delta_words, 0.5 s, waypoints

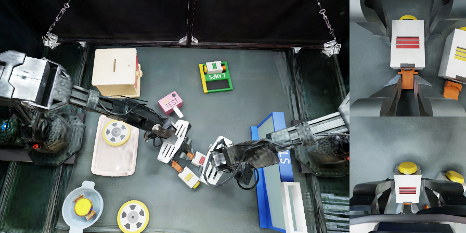R 98 759 126, -16 98 7, -46 -1 -89, 40. L 44 769 154, 45 86 -22, -46 1 -89, 14. Camera 784, -1 93 36, 100 1 0

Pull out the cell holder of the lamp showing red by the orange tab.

R close 40 L left 22 up 1 away 11 ccw 1 tipleft 1 close 14
